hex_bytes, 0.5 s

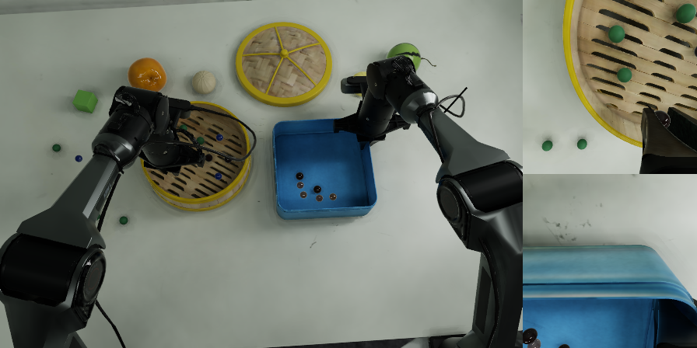R 205 830 381, 1 100 -8, 100 -1 5, 3. L -177 769 302, 0 100 -2, 98 0 -21, 15. Camera 855, -1 94 35, 100 1 0

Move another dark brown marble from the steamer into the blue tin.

800800800800800800FFF80B7FB81C80A7EE800E8D
